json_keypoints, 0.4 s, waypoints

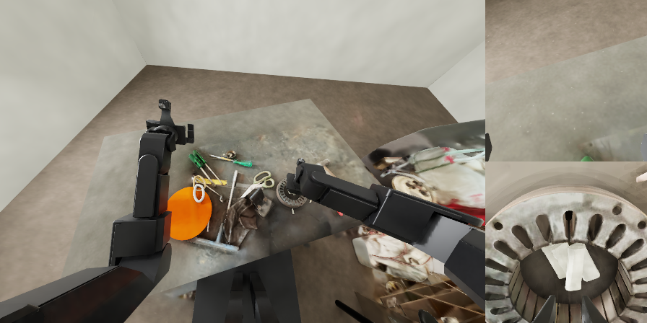R 398 -192 40, -4 1 -100, -21 -98 0, 17. L 594 276 218, 86 10 -50, 2 -99 -16, 99. Base. Camera 219 25 604, 50 0 -87, 0 -100 0
{"right": {"points": [403.7, -192.8, 159.8, 402.3, -173.7, 39.9, 394.6, -209.9, 39.9]}, "left": {"points": [491.3, 263.6, 277.8, 595.6, 216.9, 207.7, 593.2, 334.6, 227.4]}, "base": [0.0, 0.0, 0.000]}

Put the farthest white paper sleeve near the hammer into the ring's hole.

{"right": {"points": [395.6, -194.6, 224.8, 388.3, -139.3, 105.0, 395.2, -249.8, 104.8]}, "left": {"points": [491.5, 263.4, 277.9, 595.7, 216.9, 207.7, 593.2, 334.5, 227.4]}}
